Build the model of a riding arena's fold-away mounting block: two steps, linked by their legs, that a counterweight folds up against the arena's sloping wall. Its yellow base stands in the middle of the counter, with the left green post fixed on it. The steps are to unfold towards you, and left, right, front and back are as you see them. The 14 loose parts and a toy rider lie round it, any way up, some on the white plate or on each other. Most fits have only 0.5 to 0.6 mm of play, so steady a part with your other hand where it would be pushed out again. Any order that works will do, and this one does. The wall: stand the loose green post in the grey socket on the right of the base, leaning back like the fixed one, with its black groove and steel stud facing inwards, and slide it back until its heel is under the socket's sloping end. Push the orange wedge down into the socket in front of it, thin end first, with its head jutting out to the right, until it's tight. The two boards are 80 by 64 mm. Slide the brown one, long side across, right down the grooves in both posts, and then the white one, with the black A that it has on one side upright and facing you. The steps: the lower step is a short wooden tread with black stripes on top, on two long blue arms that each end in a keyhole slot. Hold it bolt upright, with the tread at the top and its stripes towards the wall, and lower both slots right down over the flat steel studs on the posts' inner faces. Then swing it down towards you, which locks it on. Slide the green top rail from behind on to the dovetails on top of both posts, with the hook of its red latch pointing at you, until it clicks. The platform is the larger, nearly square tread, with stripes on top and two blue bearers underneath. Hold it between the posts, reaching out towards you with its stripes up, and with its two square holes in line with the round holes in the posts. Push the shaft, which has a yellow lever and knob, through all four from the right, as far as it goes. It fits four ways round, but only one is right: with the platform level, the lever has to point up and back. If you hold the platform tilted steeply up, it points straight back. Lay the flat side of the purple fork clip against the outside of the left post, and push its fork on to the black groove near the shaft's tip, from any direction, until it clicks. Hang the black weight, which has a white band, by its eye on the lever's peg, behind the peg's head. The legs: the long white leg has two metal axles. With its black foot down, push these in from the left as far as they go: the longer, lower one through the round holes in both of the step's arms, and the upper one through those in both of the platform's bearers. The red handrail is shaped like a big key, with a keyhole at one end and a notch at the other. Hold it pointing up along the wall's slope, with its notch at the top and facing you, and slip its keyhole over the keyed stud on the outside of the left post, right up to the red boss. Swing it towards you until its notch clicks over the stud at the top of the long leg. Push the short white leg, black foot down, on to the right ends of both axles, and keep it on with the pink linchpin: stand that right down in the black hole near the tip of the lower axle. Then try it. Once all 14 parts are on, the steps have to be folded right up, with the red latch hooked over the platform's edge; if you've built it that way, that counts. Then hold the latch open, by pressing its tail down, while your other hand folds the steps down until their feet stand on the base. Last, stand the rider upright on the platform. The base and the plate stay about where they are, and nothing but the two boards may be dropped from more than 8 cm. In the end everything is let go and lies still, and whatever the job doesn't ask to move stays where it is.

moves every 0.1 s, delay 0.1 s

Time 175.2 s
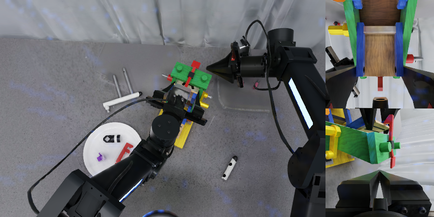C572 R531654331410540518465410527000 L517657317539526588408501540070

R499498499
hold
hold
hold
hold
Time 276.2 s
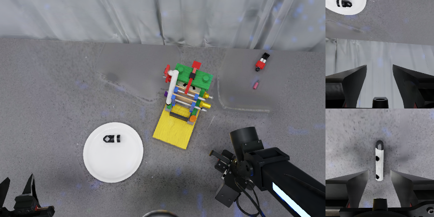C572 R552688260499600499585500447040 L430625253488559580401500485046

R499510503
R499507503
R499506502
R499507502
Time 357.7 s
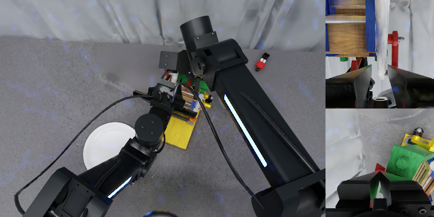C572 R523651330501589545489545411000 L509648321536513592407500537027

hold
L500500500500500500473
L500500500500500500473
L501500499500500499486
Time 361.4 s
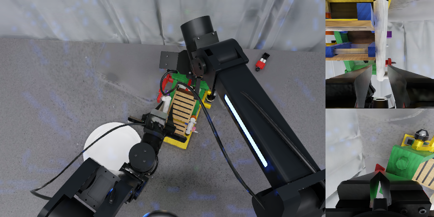C572 R523651330501590545489544411000 L504664308536514592407500536027

L499498501
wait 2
R500497500 L496499491
R500494500 L493498483
R500494500 L494497487
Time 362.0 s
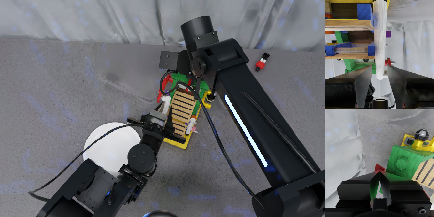C572 R523650330501590544489544411000 L503665305536515592407500537027

R500492500 L496495489
R500489500 L494496489
R500489500 L494497490
R500492500 L496497495
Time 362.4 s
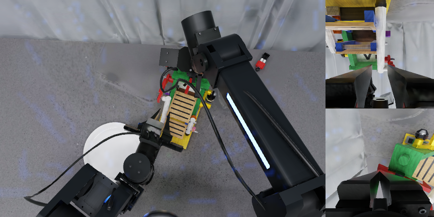C572 R523646330501589545489545411000 L502664300537514592407500537027

R500493500 L498497499
R500493500 L499497500
R500493500 L499498500
R500494500
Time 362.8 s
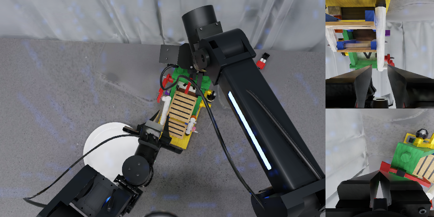C572 R523643330501589545489545411000 L501663300537514592407500537027

R500496500 L498499500
hold
hold
hold
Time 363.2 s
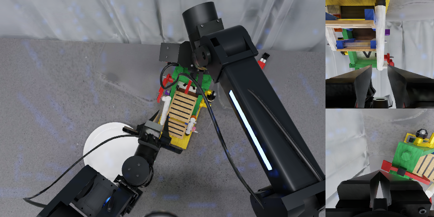C572 R523642330501590544489544411000 L501663300536513592407500537027

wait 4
R502495511506504503540 L492492506499498501500
R504489522511509506540 L484484512497497502500
R509483535517515510540 L473476516495495503500
R513479542519519513524 L466476515493494504500
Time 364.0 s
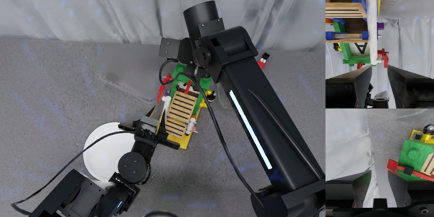C572 R524640336499585553479552417043 L495656304532515594405499532027

R520482545521524517512 L459473511491493505500
R526486544521527519500 L454471508490493505500
R533497539519531521500 L449471500489492504500
R539506534516532522500 L448473494489492504500
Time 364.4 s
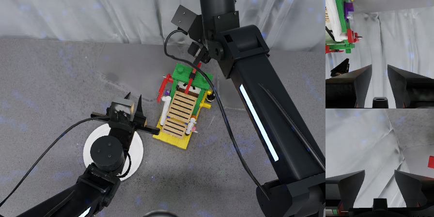C572 R532636352502570572443560443054 L477642307520524595402498521027

R544523524512533523500 L448477485488493504500
R547534516509534523500 L448478478488493503500
R548542506506533521500 L450481470488492502500
R546546500504532519500 L452483464488492502500
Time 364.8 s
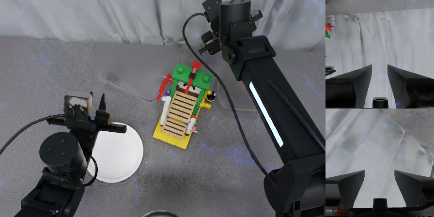C572 R548649358513566574413544477054 L457630299508535593400497510027

R545547493503531518500 L456488457487492501500
R545548489503530517500 L458490453488492500500
R545546485505531516500 L463495448488493499500
R545545483506531515500 L467497445488493499500
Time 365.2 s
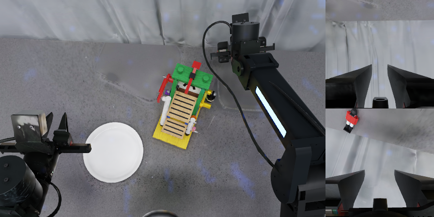C572 R564668354526570567404524512054 L440624282497546589400498498027

R542538484508530514500 L475501447489494499500
R539531485509528513500 L480504450490494498500
R534522491510524511500 L487506456491495498500
R529518496510520508500 L490506461493496498500
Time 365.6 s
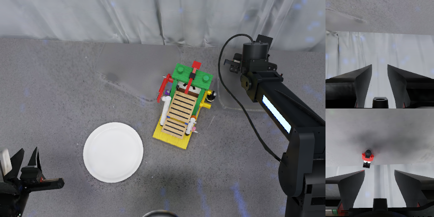C572 R578682348535571561410506544054 L432623263490555583401499488027

R522514504507513504500 L494505469495497498500
R516512509504507501500 L496505476495498499500
R510506507502503500500 L499503486497499499500
R506501502 L500501494
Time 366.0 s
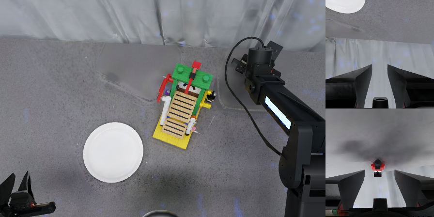C572 R583688350538570561415500553054 L429625254487560579401500484027

R504498501 L501498498
R503498501 L502498499
R503498501 L502498499
R503498500 L501498500
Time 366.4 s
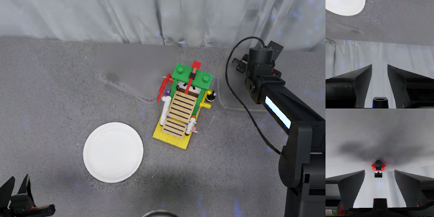C572 R583687350538569561415499553054 L429625254487560579401500484027

R503498500
R503499500 L501498500
R502499500
hold
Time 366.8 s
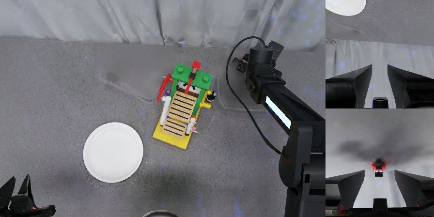C572 R584687350539569561416499554054 L430625253488560579401500485027

hold
hold
hold
R502504503
R504507506
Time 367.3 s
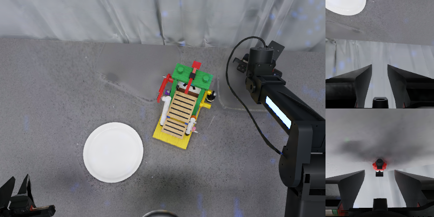C572 R584687351539568562416499554054 L430625253488560579401500485027

R505509505
R505509504
R503507503
R502507503
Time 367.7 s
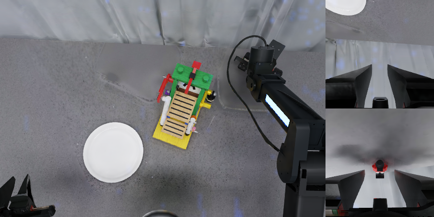C572 R586689353540568562417499555054 L430625253488560579401500485027

R502508503
R502508504
R501507502
R500505500
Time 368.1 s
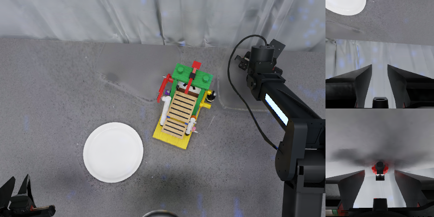C572 R587691354540568561417499555054 L430625253488560579401500485027

R499503499
R499503500
R499503500
R499502499
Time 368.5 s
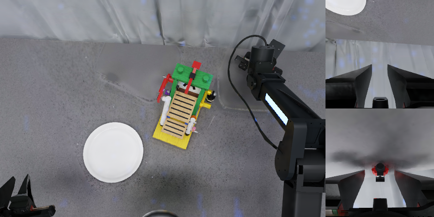C572 R587691354539568561416499555054 L430625253488560579401500485027

hold
hold
R500500500500500500460
R500500500500500500460
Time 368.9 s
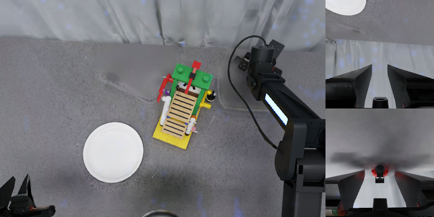C572 R587692354539569561416499554041 L430625253488560579401500485027

R500500500500500500460
R500500500500500500472
R500500500500500500472
R500500500500500500472
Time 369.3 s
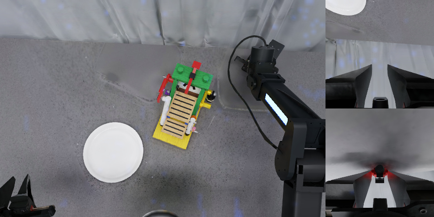C572 R587692354539569561416499554028 L430625253488560579401500485027

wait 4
R500486500
R500473500
R498456500502500501490
R495446500505501502490
R487441497508503507490
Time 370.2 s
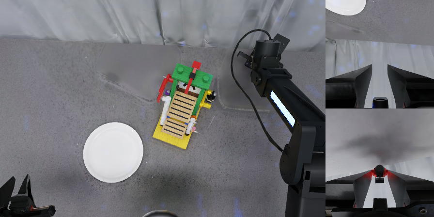C572 R587678354539568562416498554028 L430625253488560579401500485027

R479438496511505512490
R469439493513507519490
R464441490515509523490
R458448485515511528490
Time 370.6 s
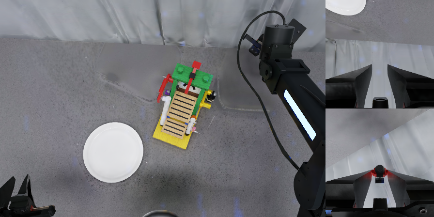C572 R576652350529565570426469559028 L430625253488560579401500485027

R454451482515512532490
R451457479514512536490
R451460477512513538490
R452466476510513539490
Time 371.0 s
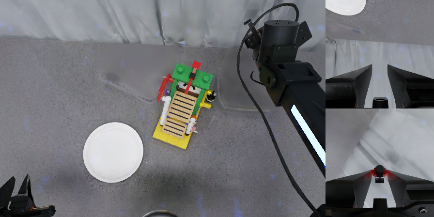C572 R561638342514563576452437561028 L430625253488560579401500485027

R452471474508512540490
R454477472505512541490
R455479472503512541490
R456483471500512541490
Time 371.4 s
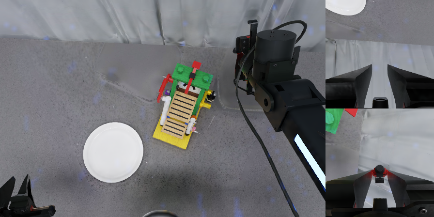C572 R544629331494562578497421562028 L430625253488560579401500485027

R456486470497512541490
R458492469494512540490
R459497468491512540490
R461504468488512539490
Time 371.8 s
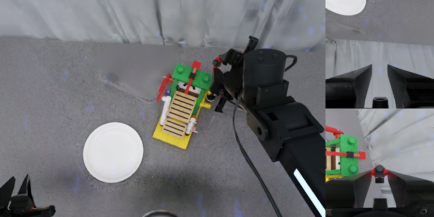C572 R530628318476561575542437565028 L430625253488560579401500485027

R462509468485512538490
R465520470481512535490
R467530472479512532490
R475539479480510523490
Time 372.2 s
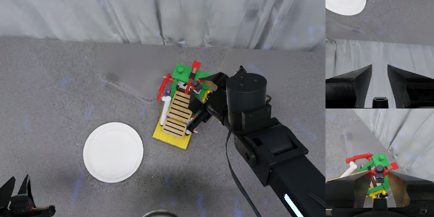C572 R517636306460565565571477567028 L430625253488560579401500485027

R481542486482507516490
R490538496487505508490
R495533502491503504490
R499523507496501502490
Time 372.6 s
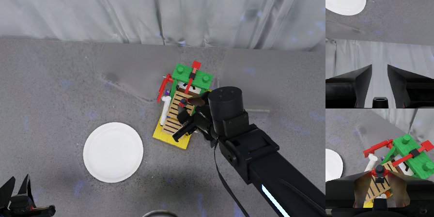C572 R513653302457572554577498564028 L430625253488560579401500485027

R502516510
R501505508
R499499504
R497496501
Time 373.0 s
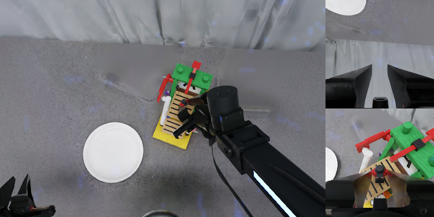C572 R514658305457573553577500563028 L430625253488560579401500485027

R498497500
R498497500
R498497500
R498498500
hold
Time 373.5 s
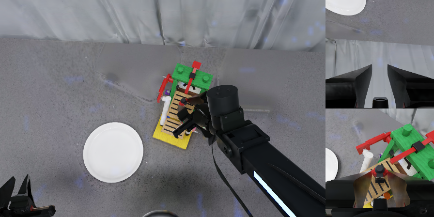C572 R514657305456572553577500564028 L430625253488560579401500485027

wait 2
R500501500
R500503500500501500490
R500504500
R500506500500502500490
R501506500
